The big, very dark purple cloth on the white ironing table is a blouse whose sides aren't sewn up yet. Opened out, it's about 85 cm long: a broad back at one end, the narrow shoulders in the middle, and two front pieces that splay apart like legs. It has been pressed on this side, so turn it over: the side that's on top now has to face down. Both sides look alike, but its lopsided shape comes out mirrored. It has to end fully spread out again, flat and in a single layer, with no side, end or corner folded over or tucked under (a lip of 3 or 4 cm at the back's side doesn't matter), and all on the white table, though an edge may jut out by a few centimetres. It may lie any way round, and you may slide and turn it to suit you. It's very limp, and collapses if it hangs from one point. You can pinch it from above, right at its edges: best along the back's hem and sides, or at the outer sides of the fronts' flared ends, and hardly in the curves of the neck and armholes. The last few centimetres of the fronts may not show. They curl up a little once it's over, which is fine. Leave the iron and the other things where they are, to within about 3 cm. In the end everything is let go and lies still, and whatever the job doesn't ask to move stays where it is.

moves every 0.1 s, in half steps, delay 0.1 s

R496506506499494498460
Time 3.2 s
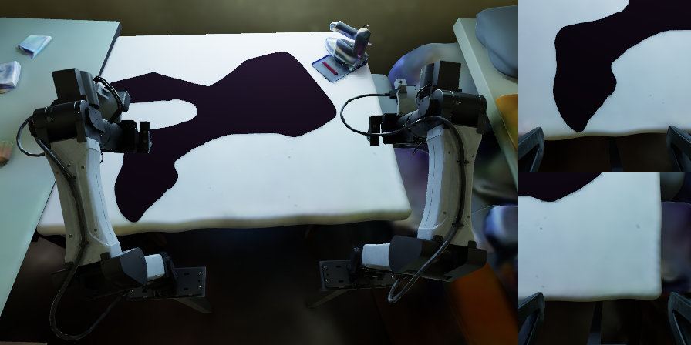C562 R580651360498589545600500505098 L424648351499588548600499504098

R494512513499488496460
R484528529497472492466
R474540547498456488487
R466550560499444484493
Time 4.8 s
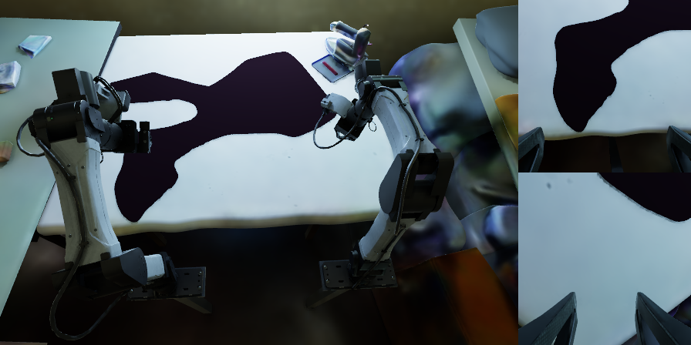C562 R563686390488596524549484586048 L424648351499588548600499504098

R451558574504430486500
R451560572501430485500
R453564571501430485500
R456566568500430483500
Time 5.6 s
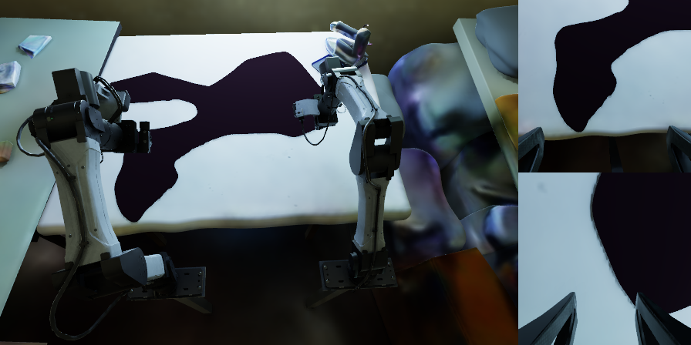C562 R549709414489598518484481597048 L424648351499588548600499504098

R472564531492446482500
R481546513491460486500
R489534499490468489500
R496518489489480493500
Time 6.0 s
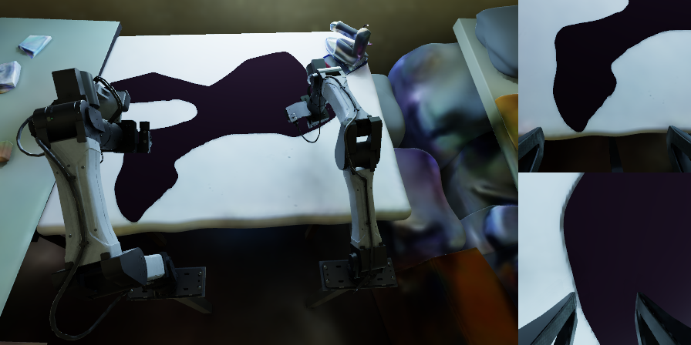C562 R545718422492598516461482590048 L424648351499588548600499504098

R497512486492486494500
R498510482490492495500
R498512482490494497500
R497510484490494497500
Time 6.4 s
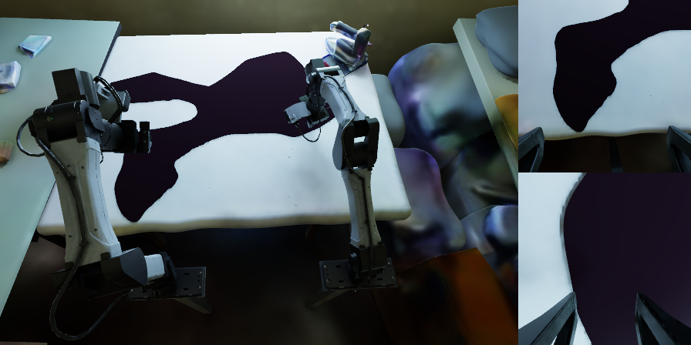C562 R545718423493599515457483589048 L424648351499588548600499504098

R497512484490494497500
R497512486493496498500
R498510488
R499506492
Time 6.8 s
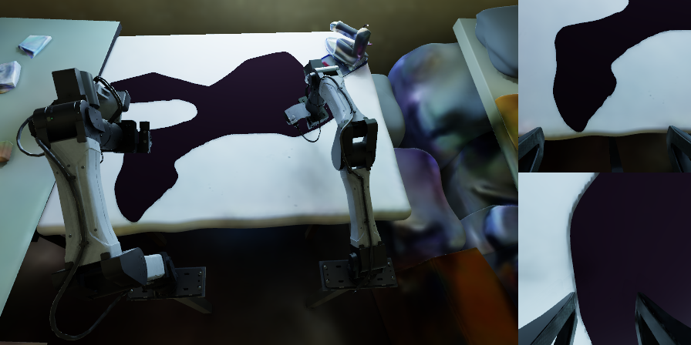C562 R544720421493599511454487588048 L424648351499588548600499504098

hold
hold
hold
R500494500
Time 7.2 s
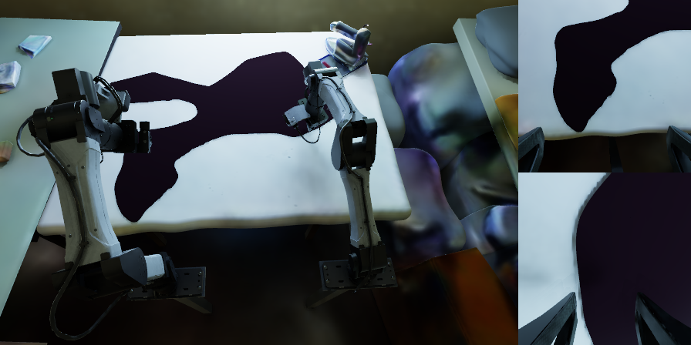C562 R544721421494599510454488588048 L424648351499588548600499504098

R499492503
R499490504
R500490506
R500490506
R499490504
R499490504
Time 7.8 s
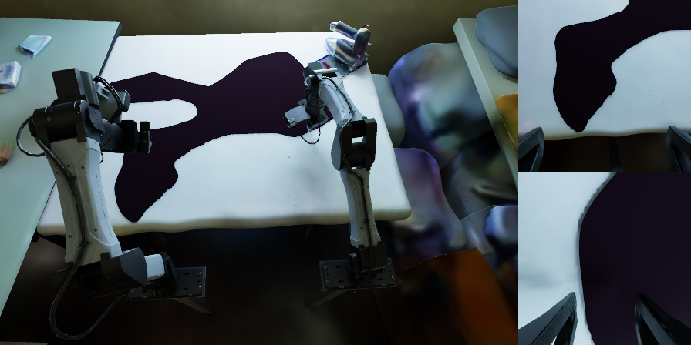C562 R545721420494599510454489588048 L424648351499588548600499504098

R499490504
R499490503
R499490503
R499490503
R501490502
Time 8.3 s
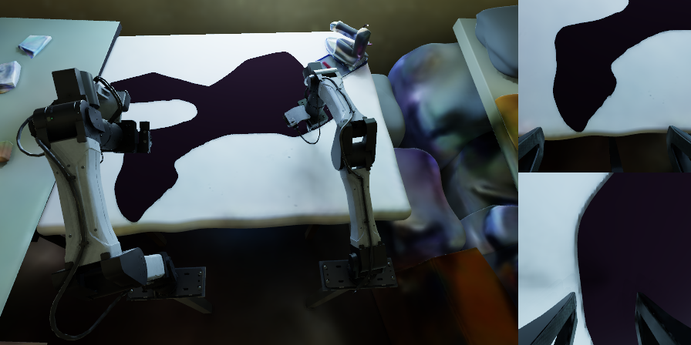C562 R544721421494599510454488588048 L424648351499588548600499504098

R501494502
hold
hold
hold
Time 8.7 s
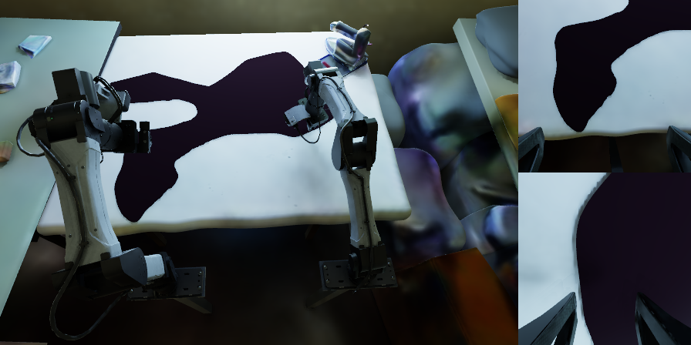C562 R544720421493599511454487588048 L424648351499588548600499504098

hold
R499502498
R499502496497500499500
R497504491495500498500
R497506484494502496500
R497510484492502496500
R495514480490502497500
R497516478488504496500
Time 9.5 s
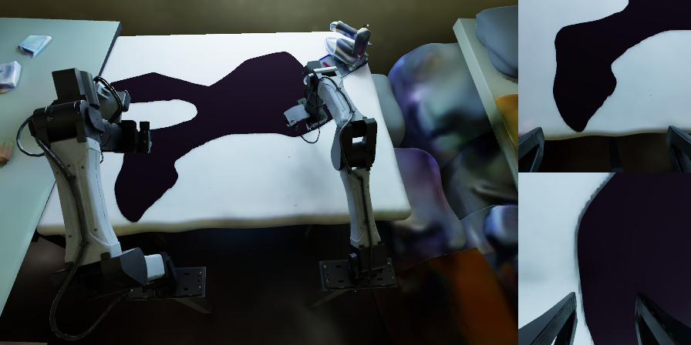C562 R544720420494599510454488588048 L424648351499588548600499504098

R499516479490504495500
R498522482487504494500
R498530482487504494500
R500532483488504496500
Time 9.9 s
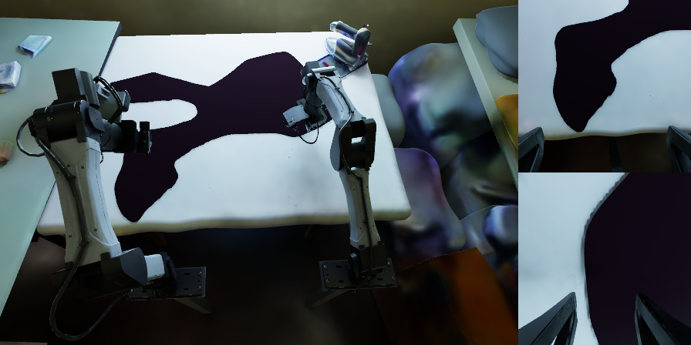C562 R543719419495599509455490588048 L424648351499588548600499504098

R502552480485504494500
R504560480485502494500
R504562482485502494500
R502564482486502496500
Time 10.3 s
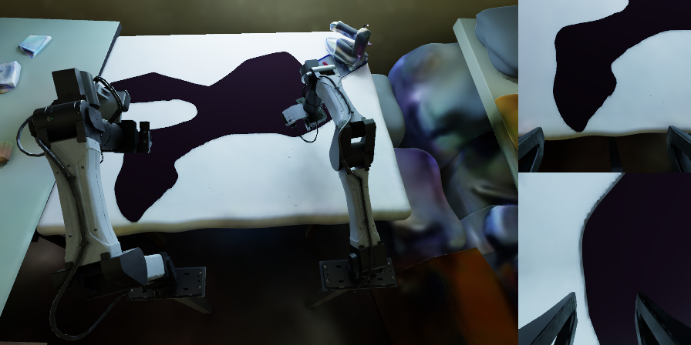C562 R543718419496600509455490589048 L424648351499588548600499504098

R502562489489502498500
R502562487489502498500
R501562489489502498500
R501562489490502497500
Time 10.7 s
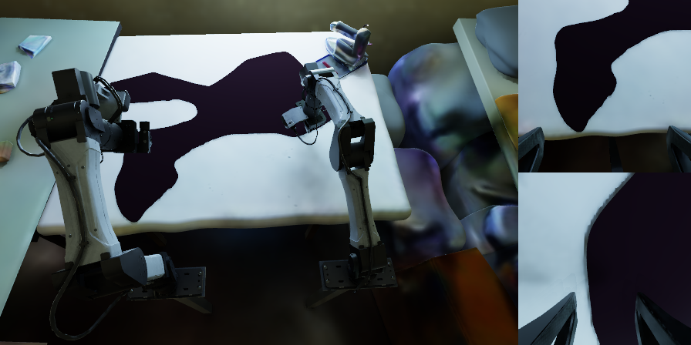C562 R543721418496600508455492589048 L424649351499588548600499504098

R501560489490502497500
R502566487489502498500
R501560489490502497500
R501558489490502497500
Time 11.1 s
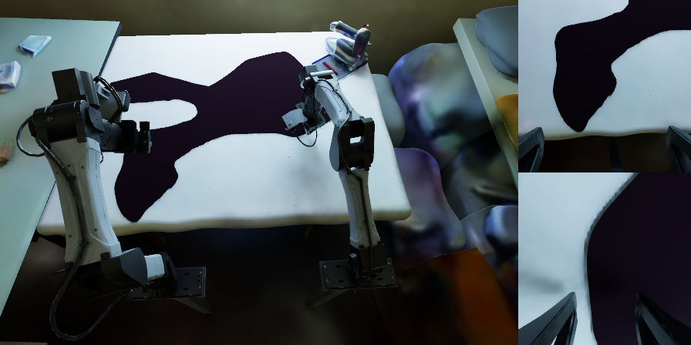C562 R543724418496600508455491589048 L424649351499588548600499504098

R501560489490502497500
R500560487490502497500
R502560487489502498500
R501556485489502498500
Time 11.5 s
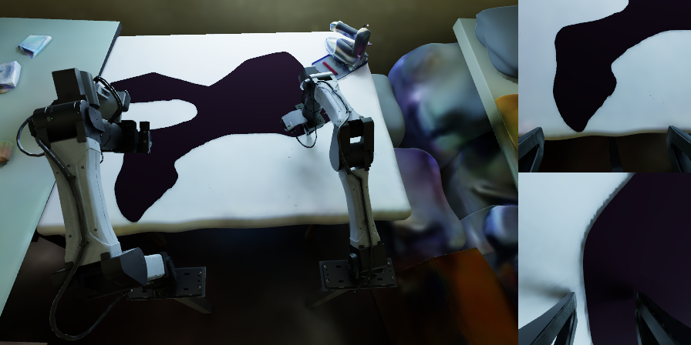C562 R543726418496600508455491589048 L424649351499588548600499504098

R502552487490502497500
R502552487489502498500
R501552485489502498500
R500500500500500500500
R500500500
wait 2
R499504498498500501460
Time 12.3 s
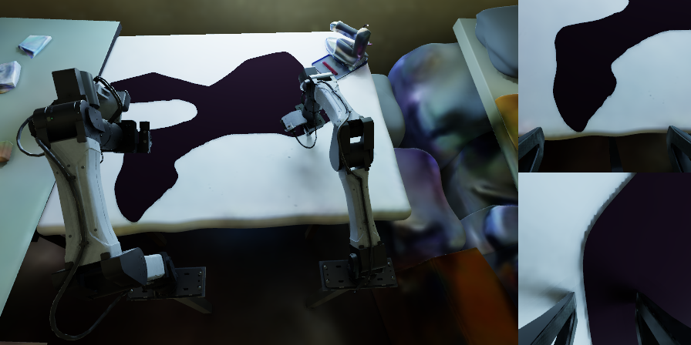C562 R543726419496600508455491589048 L424649351499588548600499504098

R501504497498500501460
R499504498498500501472
R500504500500500500491
R500504500500500500492
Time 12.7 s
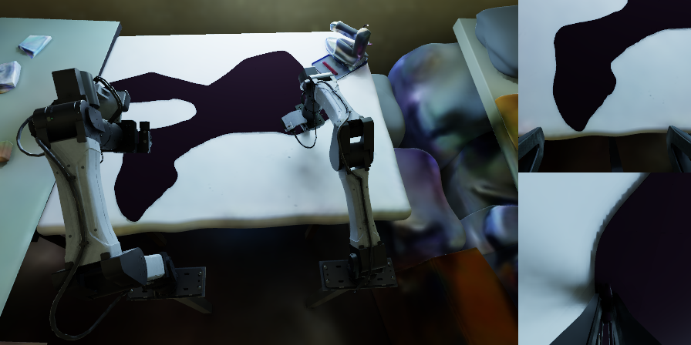C562 R543725419496600508455491589009 L424649351499588548600499504098

R499504498500500500492
hold
hold
hold
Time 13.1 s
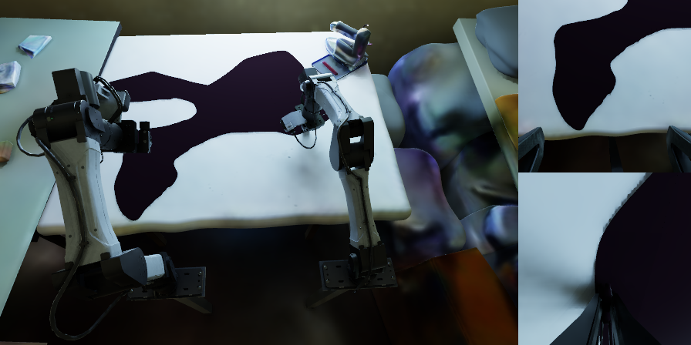C562 R543726419496600508455491589009 L424649351499588548600499505098

hold
hold
hold
hold
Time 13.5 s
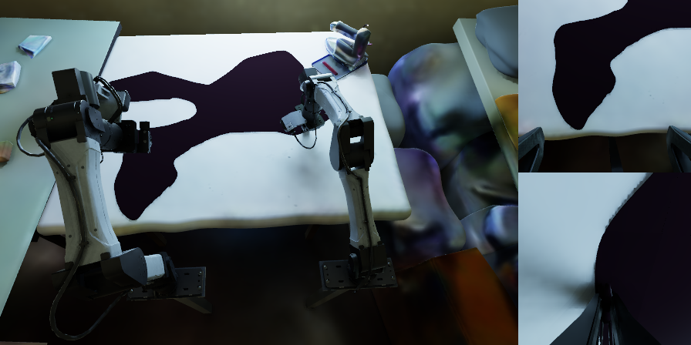C562 R543726419496600509455491589009 L424649351499588548600499505098

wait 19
R499498492498502501493 L500510500499492498460
R501496485 L497522499497486497460
R501492460496508499493 L496548499495466491466
R501488441493510498493 L493564498495450487487
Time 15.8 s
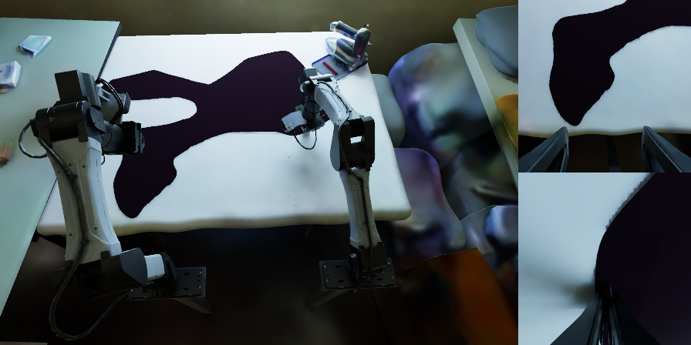C562 R543726417496600509456491589008 L424652351499589545600497509056

R499488411492516496493 L492576501495436485493
R499488399492518496493 L487576505497426484500
R500486390495522498493 L484574508499422485500
R502486396497524499493 L484576508499418485500
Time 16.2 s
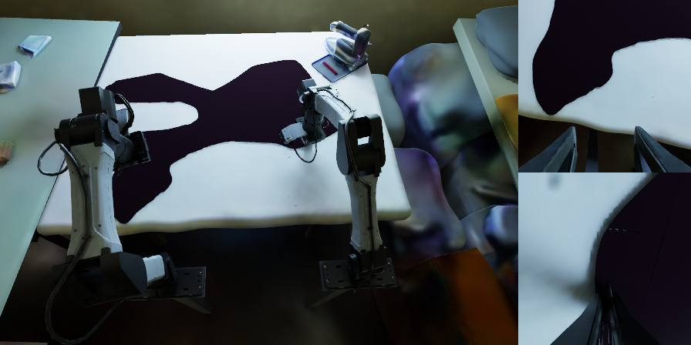C562 R543725400499600501462499593008 L424666350494593536593492536047

R507484403500526500493 L484574508499418485500
R511484408503528501493 L486572507499418485500
R516484410504530501493 L486574507497418486500
R519486409507530502493 L486582507493418486500
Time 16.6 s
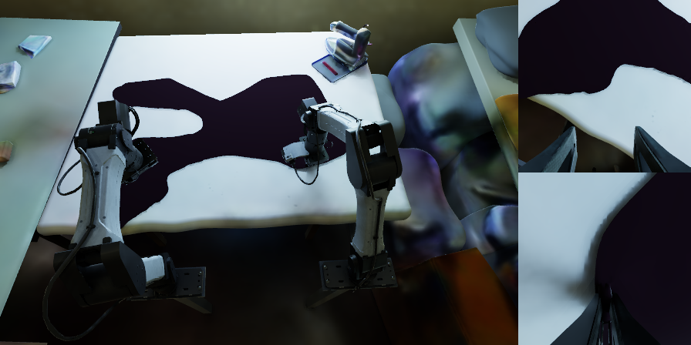C562 R545724379502600495473506596008 L422679349490595528572487568047

R526488411507530502493 L487586506492418484500
R534490414510532503493 L489584504490418484500
R542492420510532503493 L490582501490418484500
R548496424510534503493 L488582502491418486500
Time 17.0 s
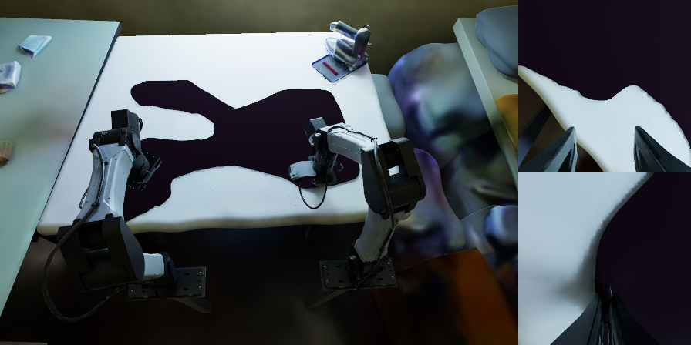C562 R551724359502600494487506599008 L421693350490598518540488591047

R541496448510528503493 L489582498490418484500
R531496468507524502493 L490582497490418484500
R518496492507516502493 L490580495490418482500
R511498501507512502493 L496578495489420480500
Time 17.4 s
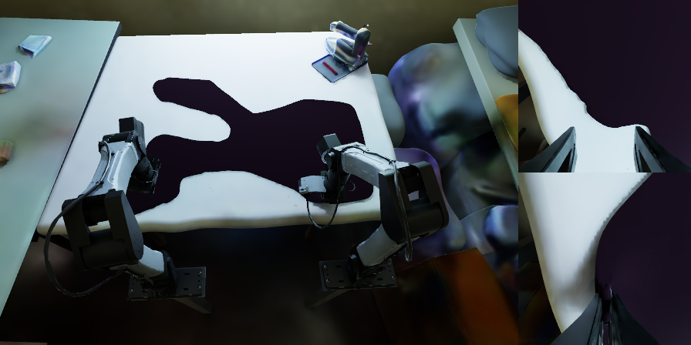C562 R557723347501600496498504600008 L420706350492599508503492600047

R509498508505510502493 L500568494490428482500
R506496511505508502493 L502558493490438484500
R505496513505506502493 L504540492492454488500
R503494514505504502493 L503530490492464490500
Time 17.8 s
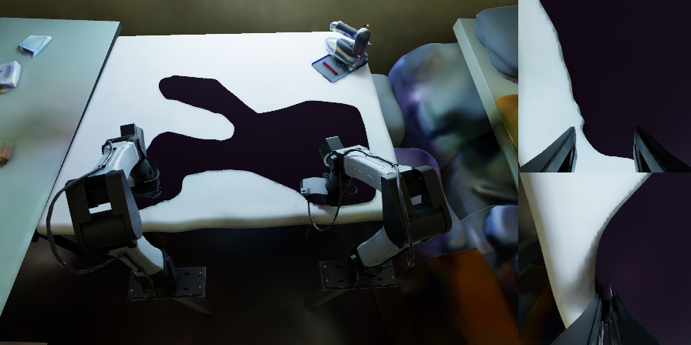C562 R558724346501600496501504600008 L419716350497600503470496595047

R503494514504504501493 L504518488493478492500
R503494514504504501493 L505514484492486494500
R500494513 L506510481492492494500
R500494513 L506510481490494495500
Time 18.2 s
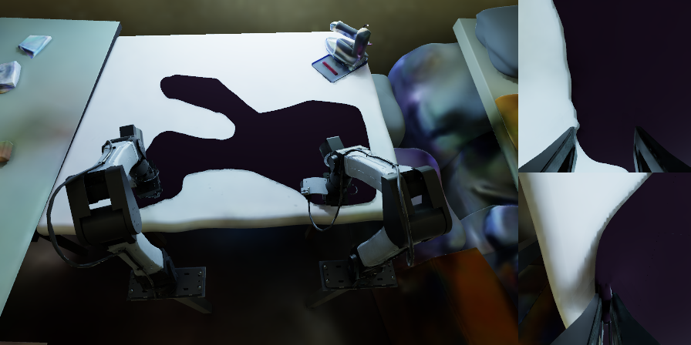C562 R558724346501600496502504600008 L418718352499600504461496592047

R499496511 L506510479490496495500
R499496511 L506510479490496495500
R499496509 L506508479490496497500
R498496507 L505506484492498496500
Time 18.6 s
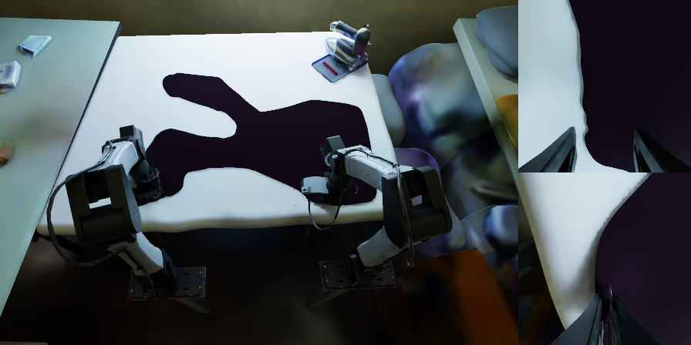C562 R558723347501600497503503600008 L418719351500600503459497591047

R499498504 L504504488
L502502493
hold
hold
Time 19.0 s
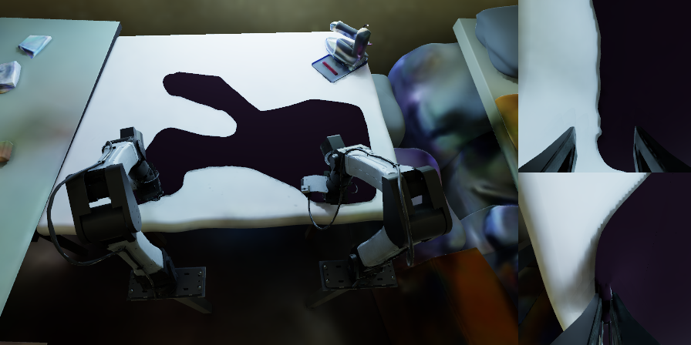C562 R558723347500600498503502600008 L419719349501600500458501591047

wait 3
L498500501
L496502499
L491504499
L489508498
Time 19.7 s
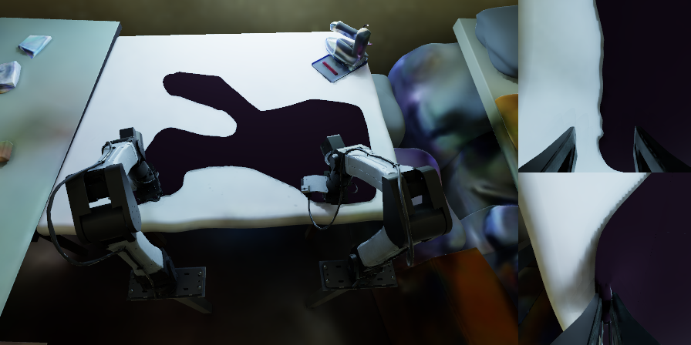C562 R558723348500600498503502600008 L419719349502600500458501591047

L489508499
L492512503
L494514506
L494514508
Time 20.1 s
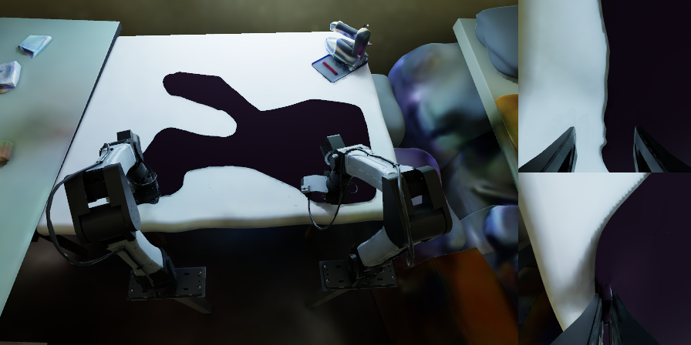C562 R558723348500600498503502600008 L417721347502600498457502590047

L497516510
L498516511
L498516511
L498516511
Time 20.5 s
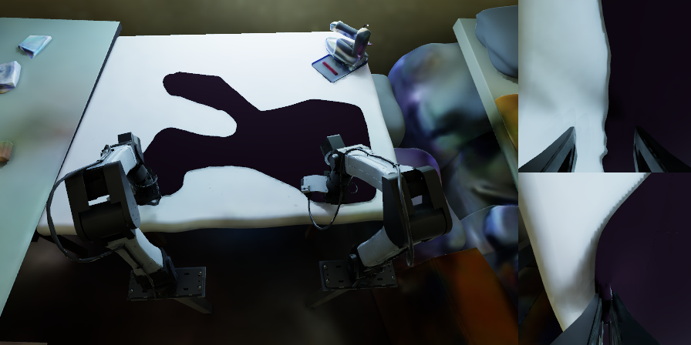C562 R558723348500600498503502600008 L417723347502600498457503590047

L498516511505502502500
L498516511
L498516511
L498520511
